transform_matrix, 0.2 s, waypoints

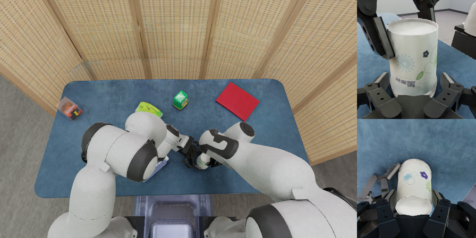R 340 -179 89, -8 33 -94, -97 -24 0, 57. L 339 -167 19, -45 -79 -42, -87 49 0, 85. Camera 78 -19 1041, 45 -1 -89, 0 -100 2
right matrix: 0.231 -0.970 -0.081 0.340 -0.910 -0.245 0.333 -0.179 -0.343 -0.004 -0.939 0.089; gripper: 0.057
left matrix: -0.204 -0.869 -0.451 0.339 -0.366 0.495 -0.788 -0.167 0.908 0.005 -0.419 0.019; gripper: 0.085

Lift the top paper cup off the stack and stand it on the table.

right matrix: 0.230 -0.970 -0.080 0.341 -0.910 -0.244 0.337 -0.182 -0.346 -0.005 -0.938 0.108
left matrix: -0.204 -0.869 -0.450 0.339 -0.366 0.495 -0.788 -0.167 0.908 0.004 -0.419 0.019
